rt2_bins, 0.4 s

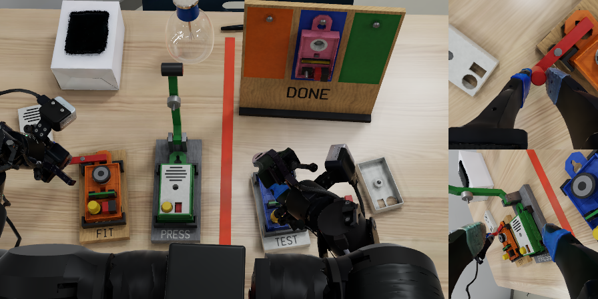R 266 -66 152, 65 47 -59, -39 -47 -80, 54. L 327 283 53, 33 -26 -91, -61 -79 0, 14. Camera -99 -8 1012, 42 1 -91, 2 -100 0

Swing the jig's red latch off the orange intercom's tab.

0 128 128 128 128 128 128 103 126 129 129 128 128 154 255
